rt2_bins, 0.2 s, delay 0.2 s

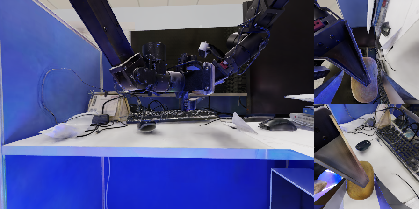R 418 -159 159, 25 72 -65, 94 -35 -3, 50. L 424 -155 164, 49 -87 -1, -1 0 -100, 85. Camera -38 -3 119, 100 -2 -4, -2 -100 0

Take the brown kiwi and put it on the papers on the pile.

0 124 112 136 128 128 124 127 119 146 128 126 145 134 0
